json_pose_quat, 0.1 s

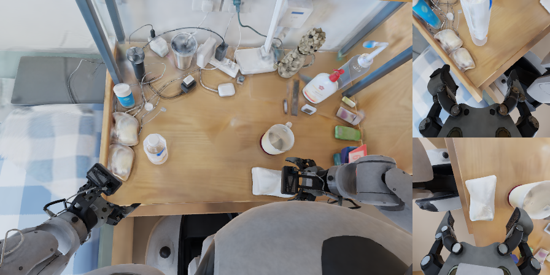R 191 -152 99, 7 45 -89, 99 -14 1, 120. L 175 318 137, 54 -45 -71, -64 -77 0, 112. Camera 139 182 834, 24 -12 -96, -3 -99 12
{"right": {"position": [0.191, -0.152, 0.099], "rotation": [0.149, -0.734, -0.638, -0.178], "gripper": 0.120}, "left": {"position": [0.175, 0.318, 0.137], "rotation": [0.129, 0.870, -0.314, 0.358], "gripper": 0.112}}

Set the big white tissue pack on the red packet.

{"right": {"position": [0.191, -0.149, 0.083], "rotation": [0.150, -0.735, -0.637, -0.178]}, "left": {"rotation": [0.128, 0.870, -0.315, 0.358], "gripper": 0.113}}
